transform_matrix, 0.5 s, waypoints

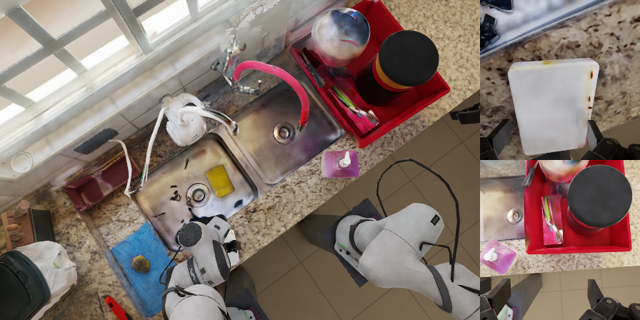R 201 -591 462, 26 -2 -97, -9 -100 0, 88. L 226 152 21, -33 -3 -94, -36 -92 16, 88. Camera 318 16 1214, 13 -9 -99, -58 -82 0
right matrix: 0.962 -0.085 0.259 0.201 -0.083 -0.996 -0.018 -0.591 0.260 -0.004 -0.966 0.462; gripper: 0.088
left matrix: 0.871 -0.359 -0.335 0.226 -0.392 -0.919 -0.034 0.152 -0.296 0.160 -0.942 0.021; gripper: 0.088

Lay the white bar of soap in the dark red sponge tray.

left matrix: 0.874 -0.355 -0.331 0.230 -0.385 -0.923 -0.028 0.136 -0.296 0.152 -0.943 0.009
